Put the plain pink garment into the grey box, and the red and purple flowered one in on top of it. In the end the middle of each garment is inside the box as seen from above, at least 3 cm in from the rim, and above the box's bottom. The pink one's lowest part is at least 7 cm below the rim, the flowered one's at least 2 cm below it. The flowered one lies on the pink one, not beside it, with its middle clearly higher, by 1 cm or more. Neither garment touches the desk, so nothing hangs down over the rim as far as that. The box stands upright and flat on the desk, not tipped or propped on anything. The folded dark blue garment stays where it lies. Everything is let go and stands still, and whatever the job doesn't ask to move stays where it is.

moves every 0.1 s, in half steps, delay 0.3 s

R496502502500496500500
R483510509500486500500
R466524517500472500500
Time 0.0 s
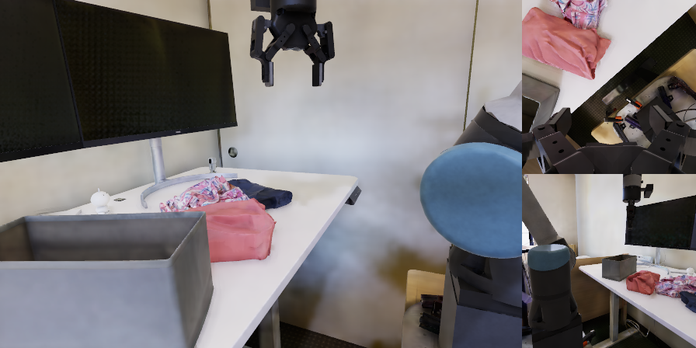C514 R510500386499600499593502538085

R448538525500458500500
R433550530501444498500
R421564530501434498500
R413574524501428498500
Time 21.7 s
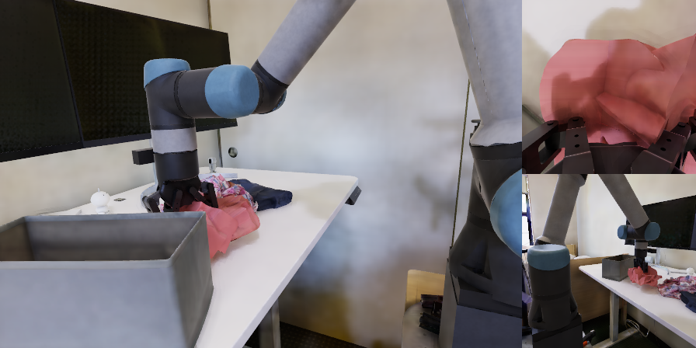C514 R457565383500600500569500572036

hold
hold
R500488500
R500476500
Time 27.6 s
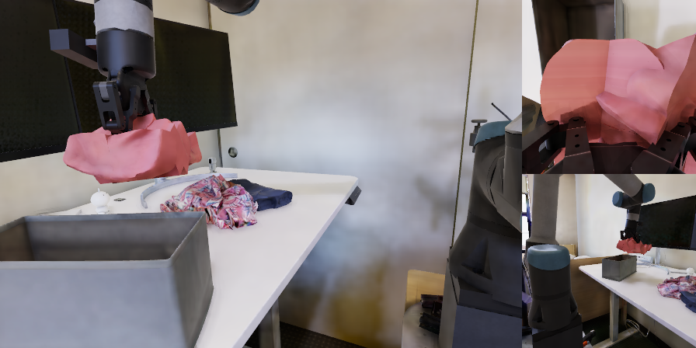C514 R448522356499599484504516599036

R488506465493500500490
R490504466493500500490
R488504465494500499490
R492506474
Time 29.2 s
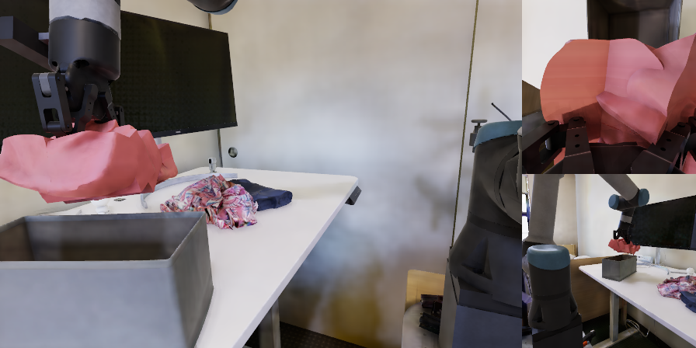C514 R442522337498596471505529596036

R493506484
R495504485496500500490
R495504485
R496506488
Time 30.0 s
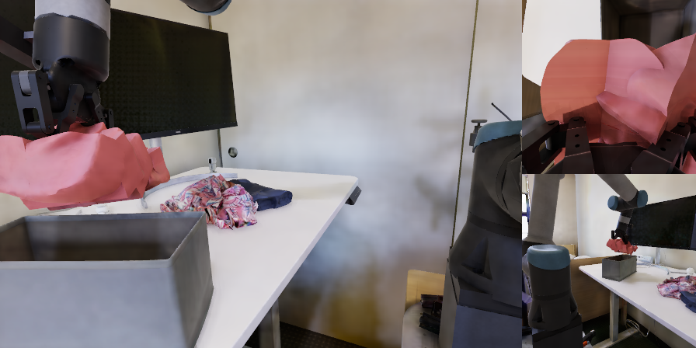C514 R441523332498595469505531595036

R498504492
R498504492
R498506492497500501490
R498506492
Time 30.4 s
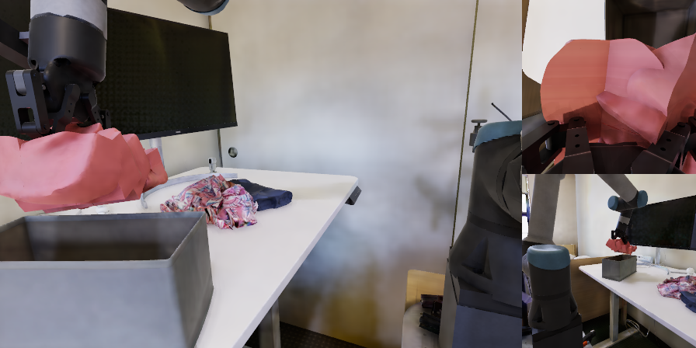C514 R440522331499595468504532595036

R498506492
R498504492
R498504492
R497504493
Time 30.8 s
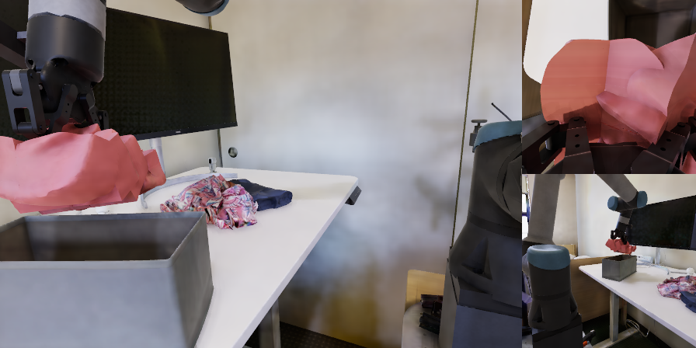C514 R440522330498594467504533594035

R497504493
R497504493
R497504493
R498506496
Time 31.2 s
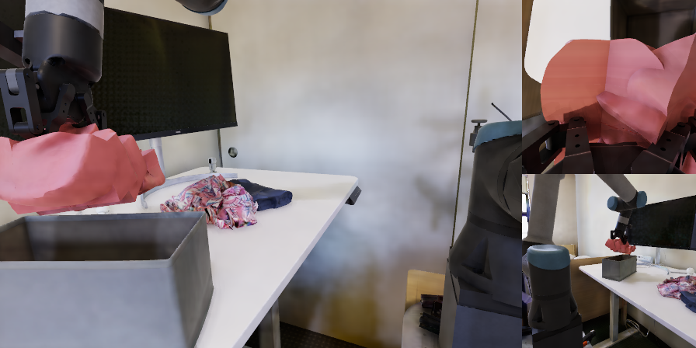C514 R440522329498594467504533594035

R498506496
R499506497
R499506497
R501504498
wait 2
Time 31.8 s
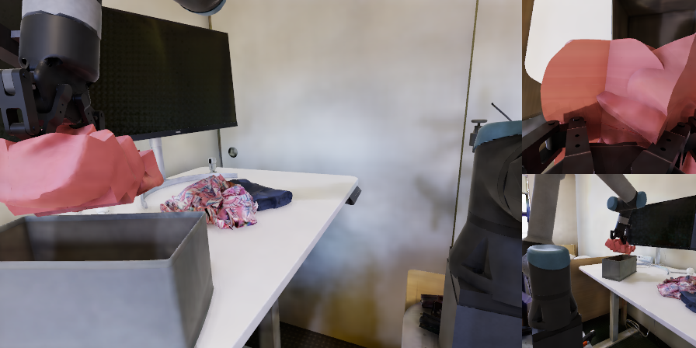C514 R439523329498594467504533594035

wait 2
R502512501
R501524503
R502534504
R504534505
R504524505
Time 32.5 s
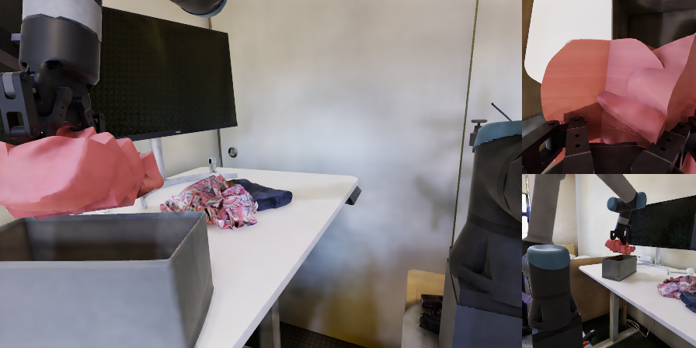C514 R439525329498594467504533594035

R501520510
R499520513
R501522514
R501520514
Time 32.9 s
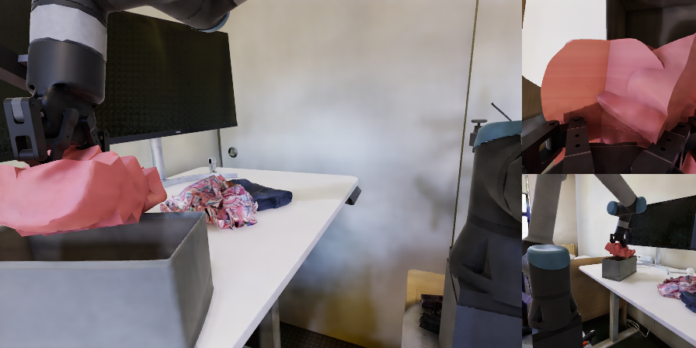C514 R440529329498594467504533594035

R502518513
R502516513
R501516510
R501514510
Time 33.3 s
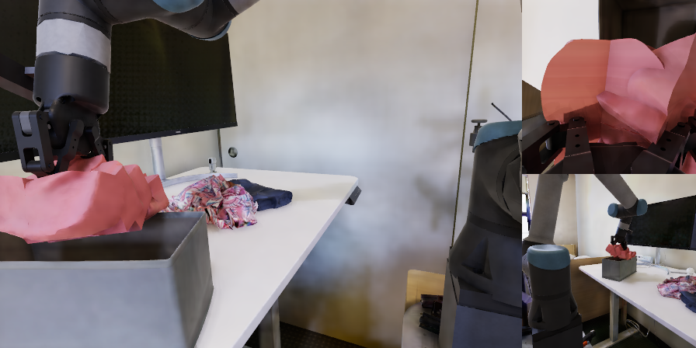C514 R440533331498594466504534594035

R501514510
R501512510
R500512507
R500510507
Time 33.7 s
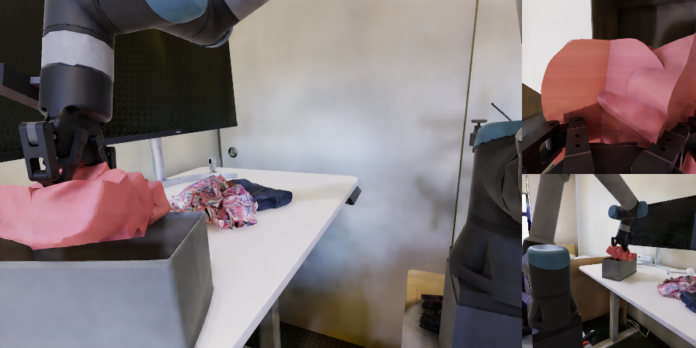C514 R440535332498594466504534594035

R500510507
R500508507
R501508505
R501506505
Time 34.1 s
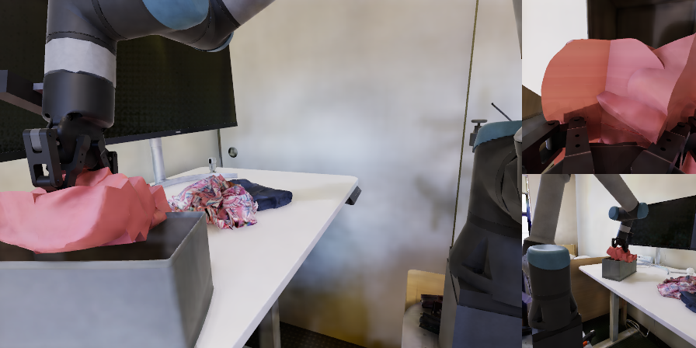C514 R440537333498594466504534594035

R501508505
R501508505
R502508504
R500508504
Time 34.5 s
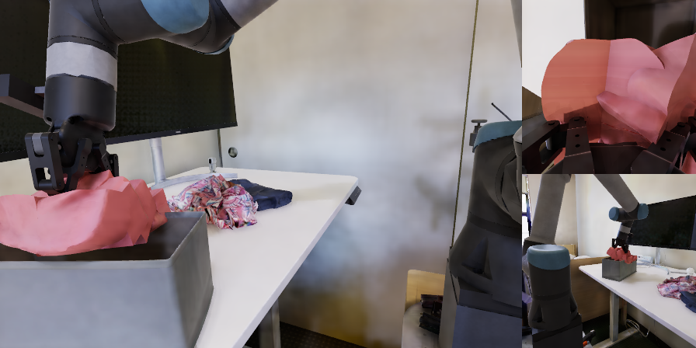C514 R440537333498594466504534594035

R500508504
R500508504
R502506504
R501508503
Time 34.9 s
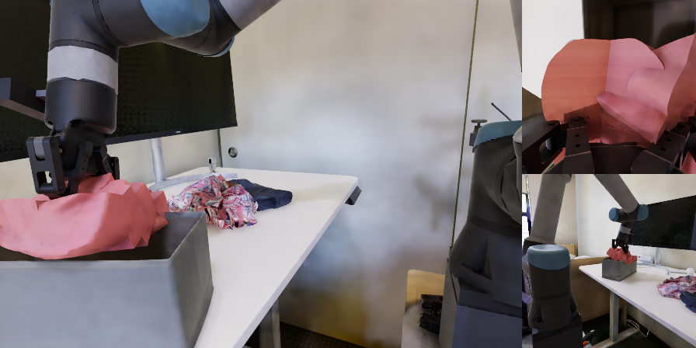C514 R440539333498594466504534594035

R501508503
R500508504
R502504504
R502504504
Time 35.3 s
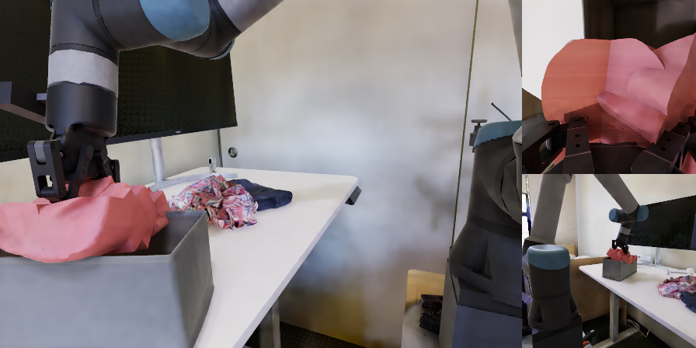C514 R440540333498594466504534594035

R502502504
R502502504
hold
hold
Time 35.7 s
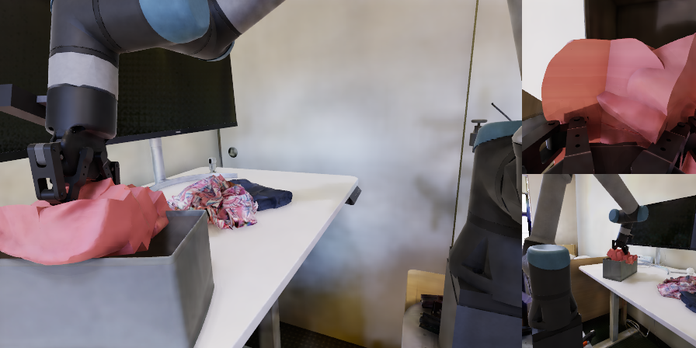C514 R440540333498594466504534594035

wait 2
R500504500
R500510500
R500512500
R500514500
R500514500
R500514500
R502514501
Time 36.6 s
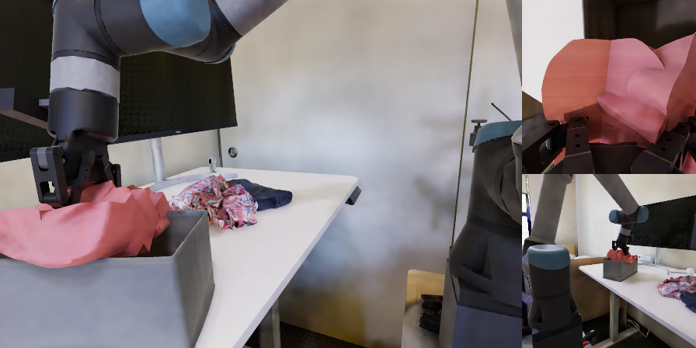C514 R440541333498594467504533594035

R503514499
R504516500
R504516500
R505518499
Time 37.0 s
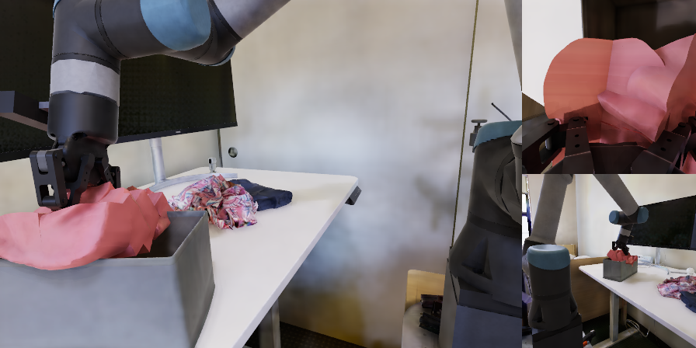C514 R440542333497594467504533594035

R505518499
R505520499
R505518499
R505520499
